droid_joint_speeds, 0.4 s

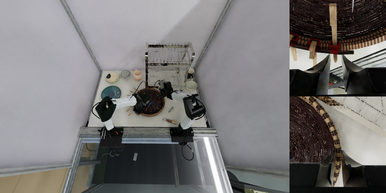R joints 21 97 50 0 -2 -5, 376 -159 55, 63 27 -73, 44 -90 4, 14. L joints -53 100 64 -51 -1 -16, 162 80 53, 5 -4 -100, -61 -80 0, 24. Camera -190 -4 979, 50 2 -87, 1 -100 -2

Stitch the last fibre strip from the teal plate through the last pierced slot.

[0.00, 0.00, 0.00, 0.00, 0.00, 0.00, 1.00, -0.03, -0.11, -0.11, 0.06, -0.03, -0.03, 1.00]
